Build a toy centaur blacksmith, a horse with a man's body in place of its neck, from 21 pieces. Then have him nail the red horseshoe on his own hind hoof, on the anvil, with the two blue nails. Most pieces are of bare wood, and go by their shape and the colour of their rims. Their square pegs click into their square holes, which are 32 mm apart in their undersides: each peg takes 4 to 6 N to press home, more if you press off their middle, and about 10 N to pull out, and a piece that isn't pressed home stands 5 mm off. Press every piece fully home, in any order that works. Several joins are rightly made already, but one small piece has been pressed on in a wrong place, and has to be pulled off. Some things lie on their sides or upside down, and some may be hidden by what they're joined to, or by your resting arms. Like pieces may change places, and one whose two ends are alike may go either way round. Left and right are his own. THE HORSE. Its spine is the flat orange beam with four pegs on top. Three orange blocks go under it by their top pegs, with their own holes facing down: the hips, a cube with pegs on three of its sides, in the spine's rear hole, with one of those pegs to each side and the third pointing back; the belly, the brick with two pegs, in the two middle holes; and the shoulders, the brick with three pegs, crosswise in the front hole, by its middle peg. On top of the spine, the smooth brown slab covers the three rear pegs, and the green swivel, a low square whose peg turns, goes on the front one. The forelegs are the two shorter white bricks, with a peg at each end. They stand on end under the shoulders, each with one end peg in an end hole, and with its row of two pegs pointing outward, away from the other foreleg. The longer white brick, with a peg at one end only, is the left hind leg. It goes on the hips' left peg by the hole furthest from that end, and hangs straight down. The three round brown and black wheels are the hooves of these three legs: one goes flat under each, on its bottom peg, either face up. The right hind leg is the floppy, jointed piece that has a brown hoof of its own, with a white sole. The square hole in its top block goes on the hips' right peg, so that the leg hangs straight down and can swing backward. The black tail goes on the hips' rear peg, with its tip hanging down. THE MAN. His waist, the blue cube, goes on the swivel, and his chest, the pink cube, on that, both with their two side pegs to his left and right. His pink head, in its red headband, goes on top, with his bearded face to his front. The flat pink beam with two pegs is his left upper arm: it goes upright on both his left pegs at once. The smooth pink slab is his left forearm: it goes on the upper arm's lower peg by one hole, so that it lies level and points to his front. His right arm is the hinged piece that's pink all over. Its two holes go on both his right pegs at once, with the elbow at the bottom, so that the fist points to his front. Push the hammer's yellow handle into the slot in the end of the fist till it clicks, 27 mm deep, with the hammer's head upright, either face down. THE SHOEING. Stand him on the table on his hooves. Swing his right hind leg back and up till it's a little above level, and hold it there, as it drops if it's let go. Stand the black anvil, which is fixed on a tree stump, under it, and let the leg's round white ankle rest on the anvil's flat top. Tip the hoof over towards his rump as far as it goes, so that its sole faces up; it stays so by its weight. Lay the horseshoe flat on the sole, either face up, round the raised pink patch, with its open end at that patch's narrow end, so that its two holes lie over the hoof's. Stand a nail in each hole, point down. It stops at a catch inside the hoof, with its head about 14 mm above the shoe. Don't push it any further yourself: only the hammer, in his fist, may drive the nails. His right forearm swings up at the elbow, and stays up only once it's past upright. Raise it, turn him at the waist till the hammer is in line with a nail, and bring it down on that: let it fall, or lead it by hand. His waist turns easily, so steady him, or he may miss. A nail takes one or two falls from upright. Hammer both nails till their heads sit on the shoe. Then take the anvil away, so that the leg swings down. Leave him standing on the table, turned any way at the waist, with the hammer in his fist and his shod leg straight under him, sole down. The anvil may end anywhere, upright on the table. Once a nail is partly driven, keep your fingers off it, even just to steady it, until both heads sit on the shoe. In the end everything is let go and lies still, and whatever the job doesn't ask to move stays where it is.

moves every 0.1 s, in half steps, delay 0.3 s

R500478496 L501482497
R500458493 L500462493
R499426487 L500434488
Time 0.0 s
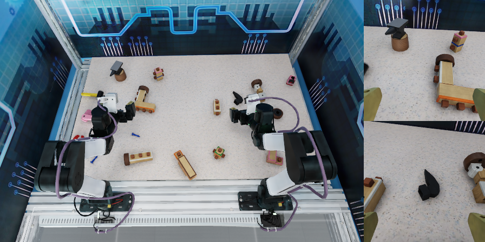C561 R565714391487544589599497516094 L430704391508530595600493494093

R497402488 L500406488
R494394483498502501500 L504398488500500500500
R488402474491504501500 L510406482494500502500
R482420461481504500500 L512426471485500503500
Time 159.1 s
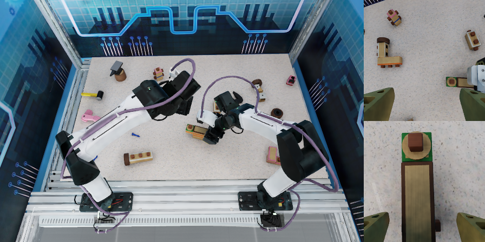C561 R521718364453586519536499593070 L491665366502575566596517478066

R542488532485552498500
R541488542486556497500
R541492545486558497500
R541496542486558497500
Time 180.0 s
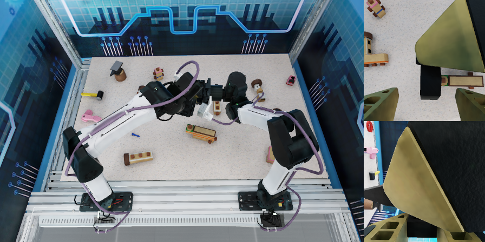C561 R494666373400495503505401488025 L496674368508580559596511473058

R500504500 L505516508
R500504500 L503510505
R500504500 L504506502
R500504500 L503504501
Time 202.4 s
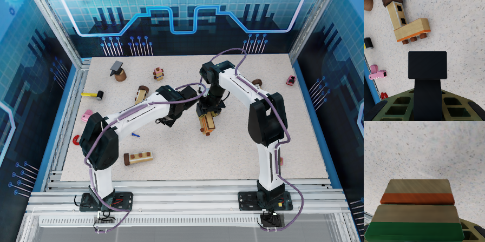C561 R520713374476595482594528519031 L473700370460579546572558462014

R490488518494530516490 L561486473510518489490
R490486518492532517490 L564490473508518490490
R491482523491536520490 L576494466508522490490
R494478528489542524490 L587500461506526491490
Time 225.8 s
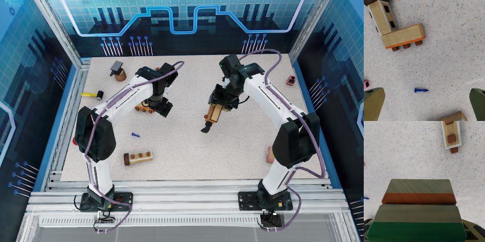C561 R531695377470594516591533475031 L465701381479594528585531458087

R501480509523488480490 L477542557505492478500
R505480511525490479490 L478538562508494476500
R508482512526490478490 L480540565509494473500
R505480511530488476490 L470546572508492471500
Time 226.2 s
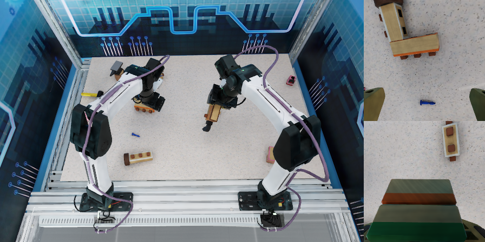C561 R530693378477594524594528481031 L458705389485595528590525465087

R505482508523490480490 L475542561507492477500
R506484510525490479490 L478548562507494477500
R509484513527490476490 L482554564507496474500
R506484513530488473490 L475560573508494471500
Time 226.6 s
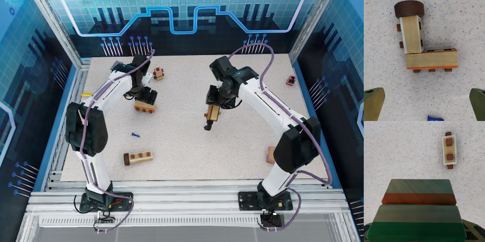C561 R529692378483594531597521488031 L450707397491594532595518474087

R503478515535486470490 L480580570507496477500
R505476518539486465490 L501594561505500482500
R504472521543486463490 L521576544504504488500
R506470525545486462490 L522552531502506489500
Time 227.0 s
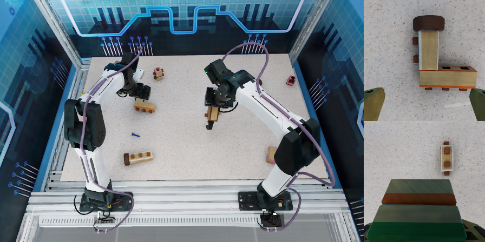C561 R529691379490592539599513495031 L444711405497594535598510480087

R506470525546486461490 L518528521505506490500
R507466526548486460490 L519520519505506490500
R495466525548488460490 L517520515503506491500
R482466524551490460490 L518522513502506492500
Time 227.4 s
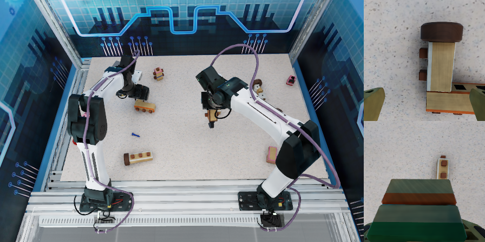C561 R527690380499586552600498504031 L442720410499594535598507482087

R467470519548494464490 L516522511502506492500
R462478515542498469490 L516522511503506493500
R465484515535502473490 L516522511501504494500
R471496518529504474490 L516522511500504493500
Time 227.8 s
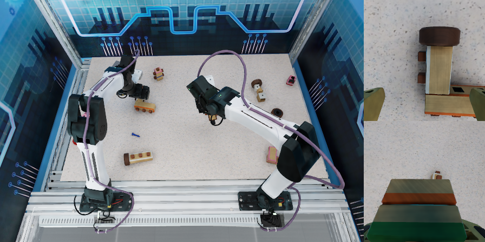C561 R523688381507574566597480512031 L442719410500593536598507482087

R478498517526506478490 L514522510500504493500
R482490516524506482490 L514522510500504493500
R485488514522506486490 L514522510500504493500
R488488515519506485490 L514522510500504493500
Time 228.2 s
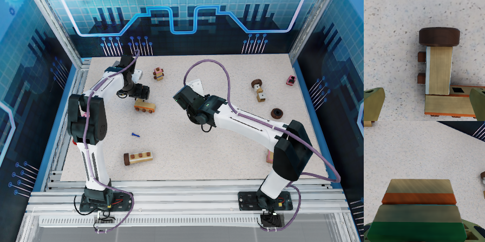C561 R515687380511565575594469512031 L443719411500593536598507482087

R487488513519506485490 L514522510500504493500
R484488512519504488490 L514520510501504494500
R483484514520504490490 L510516508
R488480515518504491490 L506508506
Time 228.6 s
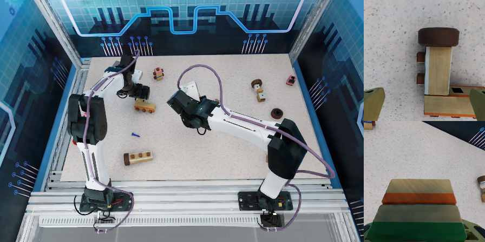C561 R513688380514560579593464511031 L443720411501593536598506482087

R494482516515506490490 L504506502
R498482515513506491490 L503506501
R497480514512506492490 L502506499
R499482513512504492490 L502506499
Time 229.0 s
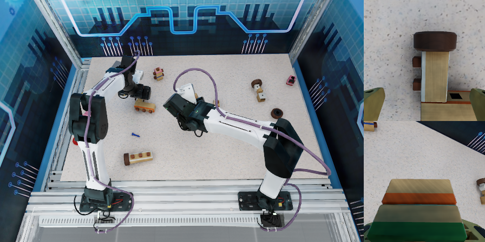C561 R510689380515558580592462510031 L444721412503593536598504481087

R499482513512504492490 L502506499
R500484512512504492490 L501506497
R500484512512504492490 L501506497
R500484512512504492490 L502506499
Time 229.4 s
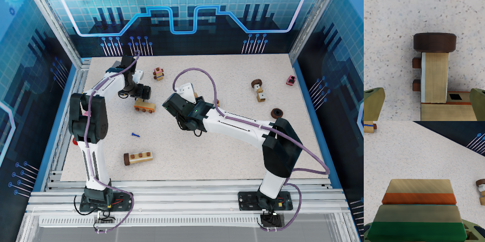C561 R510688381515557581592462510031 L444721412503593537598504481087

R502486511511504491490 L502506499
R502486511511504491490 L501506497
R502486511511504491490 L502506499
R502486511511504491490 L502506499
R502486511511504491490 L501506497
R502486511511504491490 L501506497
R499486510510504494490 L502506499
R498488508507504496490 L502506499
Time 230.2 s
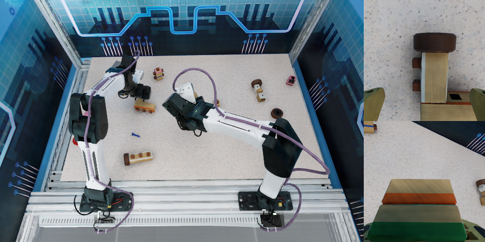C561 R510688381515557581592462509031 L444721412503593537598504481087

R499490506 L502506499
R499492503 L502506499
R503496501 L501506497
L501506497
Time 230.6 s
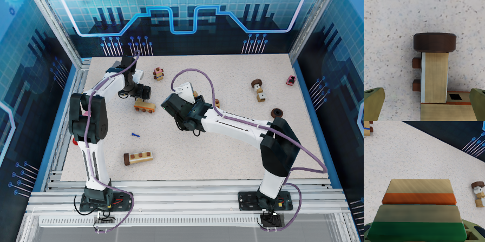C561 R510687382518554583591459507031 L444721412503593537598504481087

L499506498
L500504500
hold
L502504499
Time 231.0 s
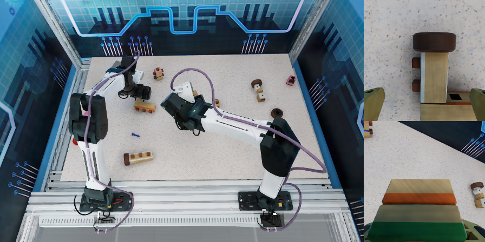C561 R510686382518553583591459506031 L444721412503593536598504481087

L502504499
L500504500
L499504498
L500504500
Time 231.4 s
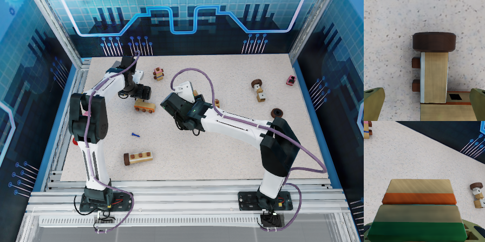C561 R510686382518552583591459506031 L444721412503593536598504480087

L502516503
L504526507
L505536511
L506538513497502499500
L505526508
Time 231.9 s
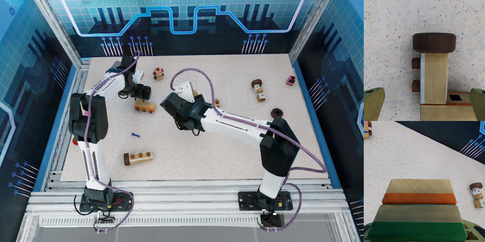C561 R510686382518552583591459506031 L444722412503593537598504480087

L506520510
L506512513
L505512516
L506510513
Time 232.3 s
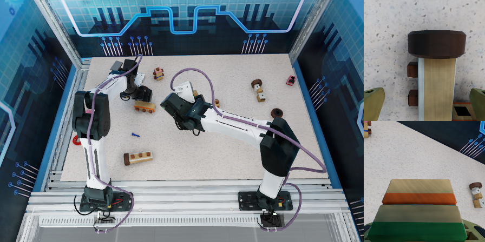C561 R510686382519553583591458506031 L445728413503594534598504480087

L505510511
L506508513
L506510513
L506514513
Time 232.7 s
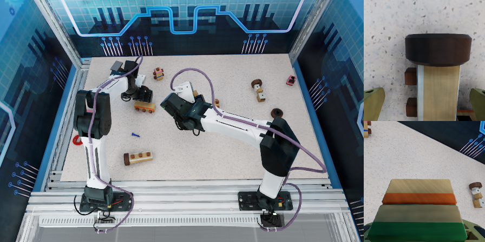C561 R510686382519553583591458506031 L445731414504594534598504480087

L505508511
L505500511
L505496508
L505496508
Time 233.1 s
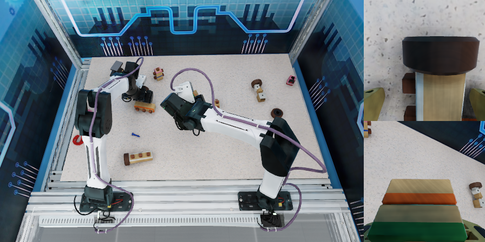C561 R510686382519553583591458506031 L445733415504594534598504480087

L504496507
L504496507
L504496507
L504496507
L504496507
L504496507
L504496507
L504494507
L504494507
L503494505
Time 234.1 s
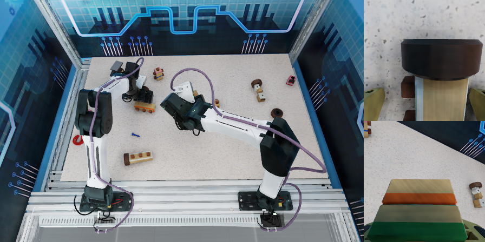C561 R510686382519553583591458506031 L445734415504594534598504480087

L502496503
hold
hold
hold
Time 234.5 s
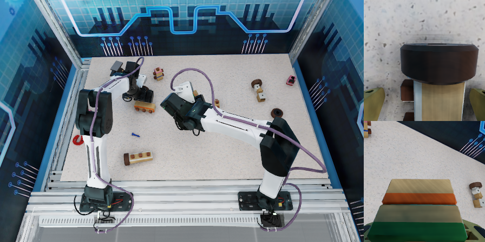C561 R510686382519553583591458506031 L445733416504594535598504480087

L500500500500500500460
L500500500500500500460
L500500500500500500463
L500500500500500500482
L499500498500500500487
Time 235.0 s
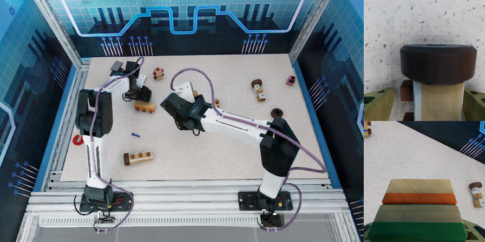C561 R510686382519553583591458506031 L445733416504593535598504480057

L499500498500500500487
L499500498500500500487
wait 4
R480500484500492500490 L499474498
R461500465500486500490 L499448498
R443500448500480500490 L507420493498496497490
R438498440501476502490 L515398486494494494490
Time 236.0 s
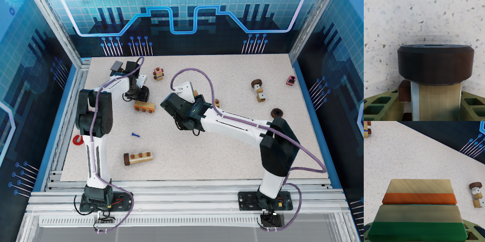C561 R510686382519553583591458506031 L446733416504593535598503479043

R453498452501482502490 L518400479493492493490
R459498458501484502490 L533404460485486484490
R461498458501484502490 L547408444478480476490
R470498467501488502490 L539418446480480480490
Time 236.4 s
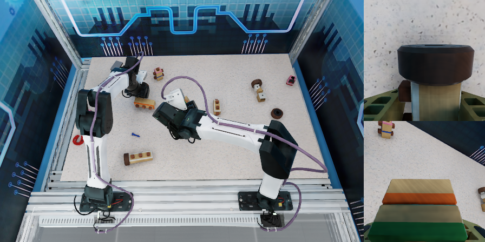C561 R500686374509553585589458516031 L447727418505594535598503479043

R484498482501492502490 L547416444479478475490
R498498497 L550414437476474473490
R502498503 L539422446480478477490
R502498503 L546416442479476475490
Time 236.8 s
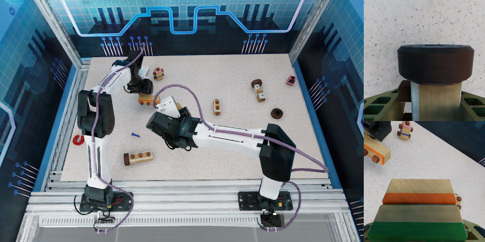C561 R493686367502553585588458524031 L454720414511595528599493485043

R502498503 L552414436476474473490
R502498503 L540420444479478478490
R502498503 L546414442478476476490
R502498503 L547414437474474474490
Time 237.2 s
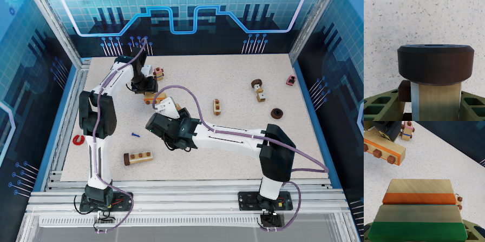C561 R493686367502553585588458524031 L461714410519596521598482494043

R502498503 L539422442479478478490
R504498502 L539424442479478478490
L534428442477480479490
R504500500 L532424446480480480490
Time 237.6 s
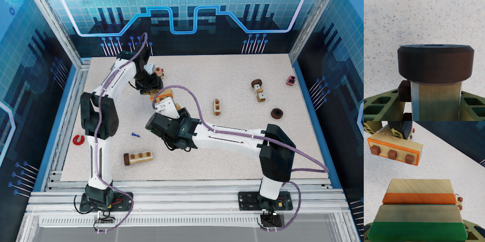C561 R493686367501552585588459524031 L469707406527595515596472505043

R504502500 L528426451484484482490
R504502500 L520436449487486487490
R503500498 L514438451491488489490
R503498498 L508438452494490490490
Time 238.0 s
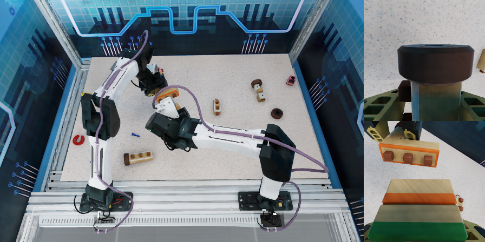C561 R492686367501552585588459524031 L474703401534594509592465515043

R503498498 L505442452492492491490
R504498500 L502454451491494494490
R504498500 L504462450490494495490
R503498498 L503464448490494495490
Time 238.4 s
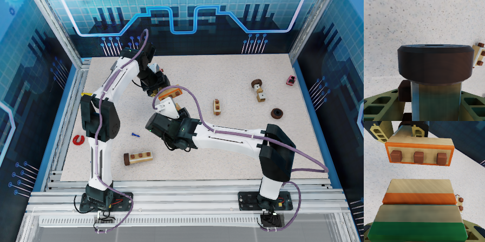C561 R492686367501552585588459524031 L477699399538592508590461519043

R503498498 L501464454490494495490
R503496498 L498464461492494495490
R504496500 L495466466493496497490
R503496501 L495466466493496497490
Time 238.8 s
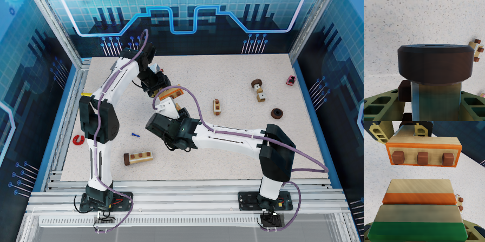C561 R493686367501552585588459524031 L479698397539592507590460520043

R502496499 L495468466493496497490
R502496499 L495468466493496497490
R502496499 L495466466493496497490
R502496499 L495466466493496497490
R502496499 L495466466493496497490
R502496499 L495468466493496497490
R502496499 L495468466493498497490
R502496499 L495470470
R502496499 L495478474
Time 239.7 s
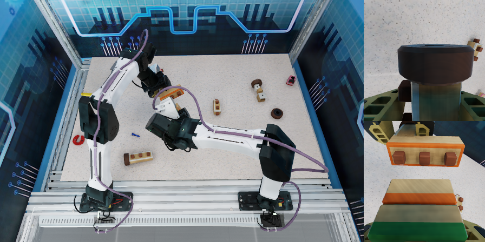C561 R493686367501552585588459524031 L479697396539592507589460522043

L497482476
L496482479
L496482479
L496482479
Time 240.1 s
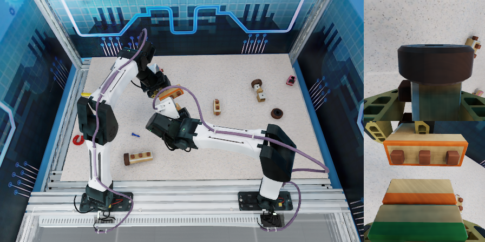C561 R493686367501552585588459524031 L479696395540592506589460522043

L496482479
L496482479
L496482479
L497482481
L496486483
L496486483
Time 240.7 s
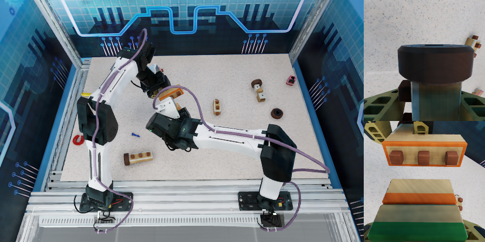C561 R493686367501552585588459524031 L479696394540591506589460522043

L497486485
L497486485
L497486485
L497486485
L497486485
L497486485
L497486485
L496480479
L495476474496496498490
L496482479
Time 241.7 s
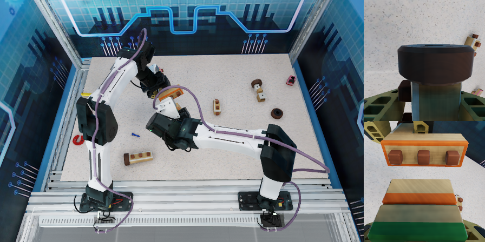C561 R493686367501552585588459524031 L479695394540591506589460523042

L499492487
L499502491
L498506494
L500510500
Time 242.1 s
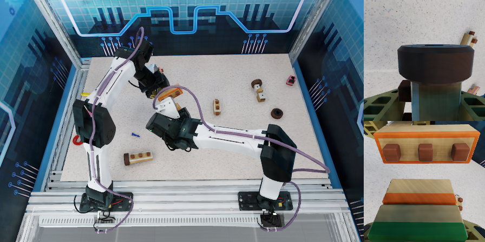C561 R493686367501552585588459524031 L478691391541591506588459524042

L500514504498500501490
L503516508
L503516508
L503516508
L503516508
L502516506
L503516508
L503518508
L503518508
L502516506
L502518506
L502516506
L502518506
L502518506
L502518506
L502516506
L502518506
L502518506
L502518506
L502516506
L502518506
L502516506
L502518506
L502518506
L502516506
L502516506
L502516506
L502518506
L502512496
L500508486495502503490
L501504476494502502490
L501496471
L500490467
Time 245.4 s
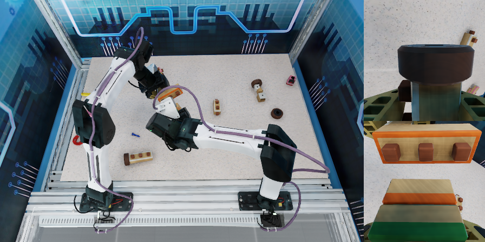C561 R493686367501552585588459524031 L478692391541591505588459524042

L502482470
L504480476
L506490484
L507502488
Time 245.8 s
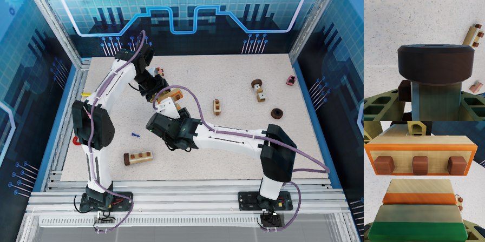C561 R493686367501552585588459524031 L478693387540592502589461524042

L507508493
L507504496
L507496500
L507492503506500498490
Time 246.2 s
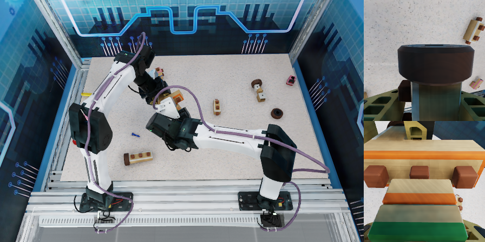C561 R493686367501552585588459524031 L479692382540592501589461525042

L508492505506500498490
L505494508506500498490
L505494508506500498490
L505494508506500498490
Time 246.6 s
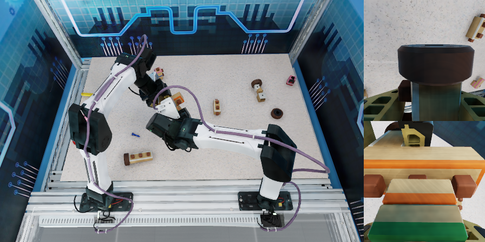C561 R493686367501553585588459525031 L479693381540592500589462526042

L505494508506500498490
L505494508506500498490
L505494508506500498490
L504494507
L502496506
L499498506
L496498505
L495498503
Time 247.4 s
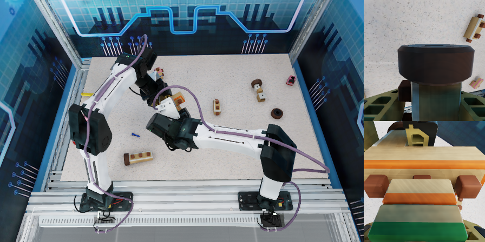C561 R493686367501553585588459525031 L480692381540592501588461525042

L495500503
L497500502
L497500502
L497500502
L495500503
L495502503
L495500503
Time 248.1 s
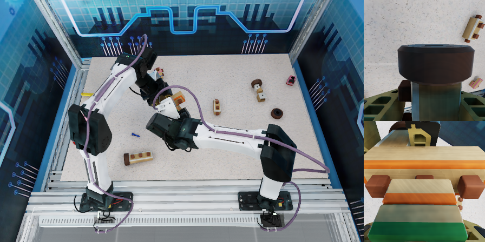C561 R493686367501552585588459525031 L480692381541591502588460525042

L497502502
L497502502
L497502502
L497502502
L495502503
L494502502
L494502502504498502490
L496502500
L496502500
L494504502
L494506502
L494506502
L494506502
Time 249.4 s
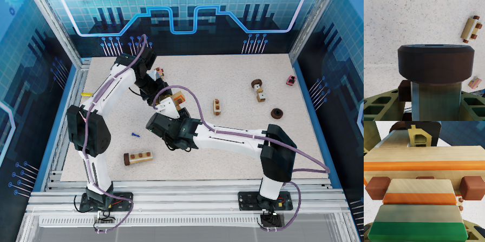C561 R493686367500552585588459525031 L480691381541591504588459524042

L494506502
L494506502
L496506500
L496506500
L496506500
L496506500
L496506500
L496506500
L496506500
L496506500
L496506500
L497506499
L497504499
L498504501
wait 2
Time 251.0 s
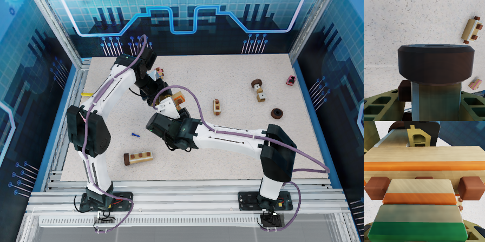C561 R493686367501552585588459525031 L480691381541591504588460525042

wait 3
L500500496
L498500489
L500498486
L500496481
L501496483
L503496486
L506494487
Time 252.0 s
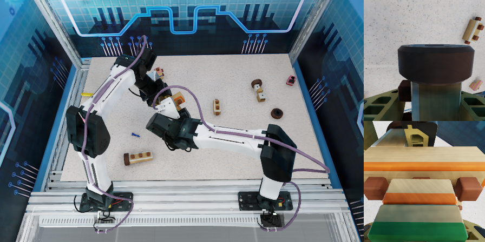C561 R493686367501552585588459525031 L480692381540592505588460525042

L506496487
L506496487
L506496487
L506496487
L506496487
L506496487
L506496487
L507496488
